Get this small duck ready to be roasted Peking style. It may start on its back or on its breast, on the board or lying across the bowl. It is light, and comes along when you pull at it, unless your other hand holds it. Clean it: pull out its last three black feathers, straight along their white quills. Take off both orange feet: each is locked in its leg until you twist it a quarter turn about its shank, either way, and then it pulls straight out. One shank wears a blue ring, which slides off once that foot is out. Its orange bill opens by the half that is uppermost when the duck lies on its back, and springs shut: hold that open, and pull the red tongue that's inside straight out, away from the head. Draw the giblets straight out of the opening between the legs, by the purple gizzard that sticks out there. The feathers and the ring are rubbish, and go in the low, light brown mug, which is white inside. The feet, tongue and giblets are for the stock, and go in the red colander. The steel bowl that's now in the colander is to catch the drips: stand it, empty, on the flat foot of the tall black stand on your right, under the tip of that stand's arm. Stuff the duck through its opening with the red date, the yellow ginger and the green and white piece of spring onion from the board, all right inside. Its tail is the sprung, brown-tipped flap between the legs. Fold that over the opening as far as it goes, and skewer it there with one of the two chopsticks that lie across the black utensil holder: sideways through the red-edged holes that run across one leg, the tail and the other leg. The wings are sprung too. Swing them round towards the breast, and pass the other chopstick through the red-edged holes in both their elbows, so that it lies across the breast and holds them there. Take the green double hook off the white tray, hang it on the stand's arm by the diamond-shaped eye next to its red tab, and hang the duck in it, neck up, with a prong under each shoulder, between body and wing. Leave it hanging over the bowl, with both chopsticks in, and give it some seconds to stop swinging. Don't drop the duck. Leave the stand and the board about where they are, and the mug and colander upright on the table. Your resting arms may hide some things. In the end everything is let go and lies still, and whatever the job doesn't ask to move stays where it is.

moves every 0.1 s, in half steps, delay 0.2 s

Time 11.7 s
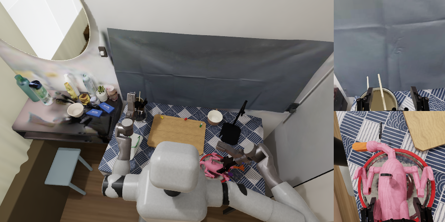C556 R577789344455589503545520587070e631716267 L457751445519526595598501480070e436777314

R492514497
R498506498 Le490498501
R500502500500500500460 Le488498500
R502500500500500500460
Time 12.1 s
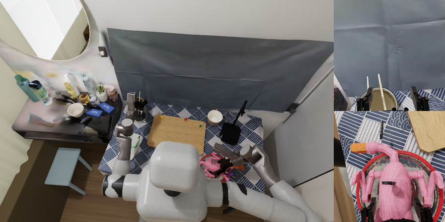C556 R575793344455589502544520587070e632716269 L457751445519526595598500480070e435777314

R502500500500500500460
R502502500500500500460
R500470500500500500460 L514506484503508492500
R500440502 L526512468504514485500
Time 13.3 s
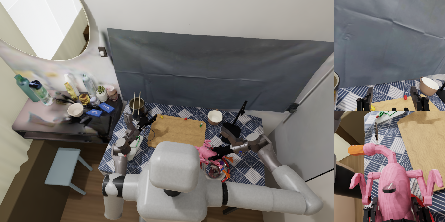C556 R557771360414551501530549582061e636710285 L482760413567492574565459436070e433776283

R426440517491522550490 L565504416494536458500e496492472
R426442517491520550490 L567496418492536459500e495494480
R425440515493520550490 L569486417490540461500
R423442515491520548490 L569480419488540459500
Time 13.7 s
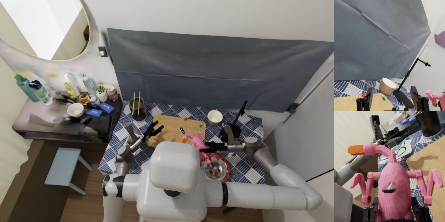C556 R545759365403521514524561576061e636709290 L494759397578474557536444425070e434775278

R431448510492516544490 L569474421486540460500
R438458505493512537490 L569472421486540460500
R456474502494508525490 L564472426488536461500
R469484496494504517490e490480554 L559474433489534465500e501502508
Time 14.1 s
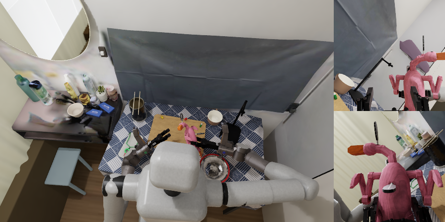C556 R532747369404491528514569571061e635706299 L508753381581454537495433426070e435775277

R486492498499502508490e491478538 L542482454493524477500e490502512
R491496495 L528492470496516488500
R498494498 L512496486497508494500
R500496500 L503500495
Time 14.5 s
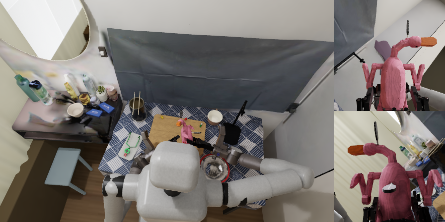C556 R528746369406485530510572569061e634704306 L516749371577442526471432433070e436776277

R500496498
hold
hold
R498496500
R498496500
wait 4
L519486505506498501500
L536472511510498501500
L546462514510498501500
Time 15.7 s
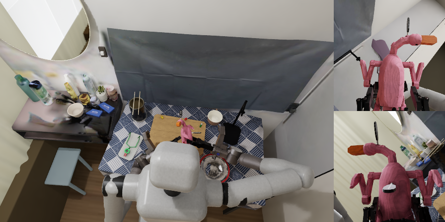C556 R528746369406485530510572569061e634704306 L518749371577441525470432433070e437776279

L548460513508498501500e509510533
L542462510e498506531
L535470505
L518486501
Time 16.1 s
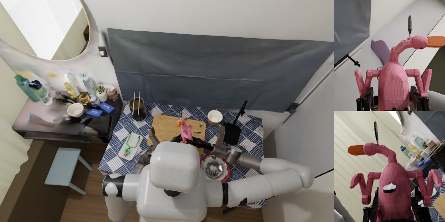C556 R528746369406485530510571569061e634704306 L527742374577440523471436429070e440778283

L506494501
L502498500500500500460
L500498500500500500460
L502500500500500500460
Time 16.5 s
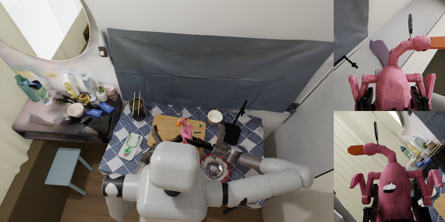C556 R528745369406484530510571569061e634704306 L529740374577440522471436429061e440778286

L502500500500500500460
L502500500500500500460
hold
hold
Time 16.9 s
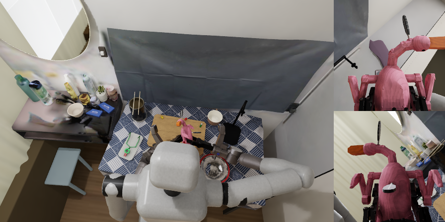C556 R528745369406484530510571569061e634704306 L529740374577440522471436429062e440778286

hold
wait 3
R500500498500500500514
R500500498500500500510
R500500498500500500508
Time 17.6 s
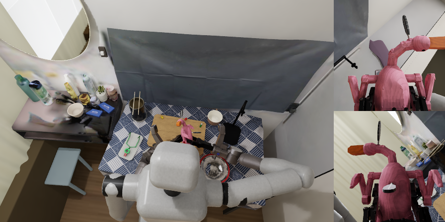C556 R528745369406484530510571569062e634704306 L529740374577440522471436429062e440778286

R502502502
R503502504
R503502504
R503502504
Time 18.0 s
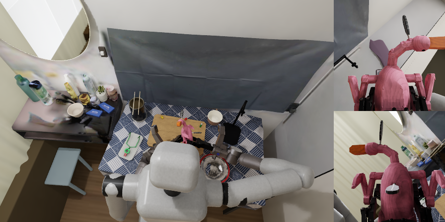C556 R527745369406484529509571570069e634705304 L529740374577440522471436429062e440778286

R524506497
R545510489
R570516484497502496500
R588522479497502494500
R597534484495508480500
R597546488491510469500
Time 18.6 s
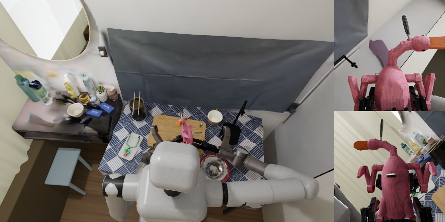C556 R539748364405487527509572569070e635709289 L529740374577440522471436429062e440778286

R600546494492514459500
R600560490489512449500e461534400
R597564484486512447500e467520426
R592562483486510447500
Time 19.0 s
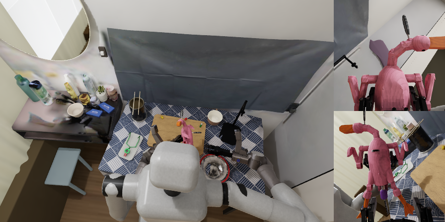C556 R558761359407519531535571561070e630719265 L529740374577440522471436429062e440778286

R592564481486508445500
R592566479486508443500
R590568477486508445500e487506478
R586570478484506446500e490510485
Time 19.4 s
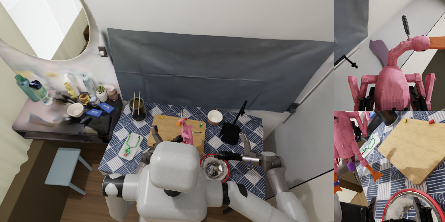C556 R577774355424557532564556552070e626720256 L529740374577440522471436429062e440778286

R562562485489500455460
R543558488493492463460
R519538489493494481460
R503514493497498494477e501504504
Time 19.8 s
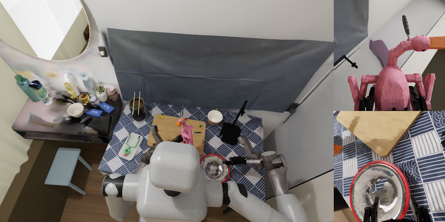C556 R592788352449582526581535548033e625720255 L529740374577440522471436429062e440778286

R500504498498500500488e498508498
hold
hold
hold
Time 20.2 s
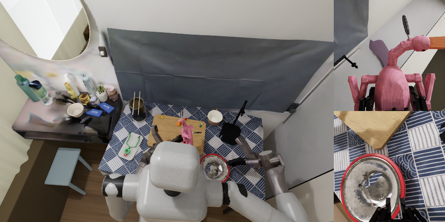C556 R592789351450583525581534548016e626720256 L529740374577440522471436429062e440778286

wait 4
R494512503
R491524505
R485530508
R485532508
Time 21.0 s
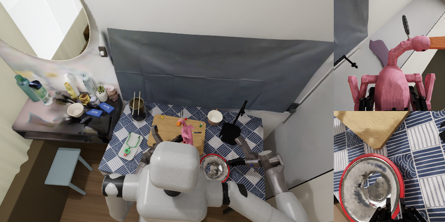C556 R591792352450583525581534548015e626720257 L529740374577440522471436429062e440778286

R483528509
R483526507
R485522506
R489520506
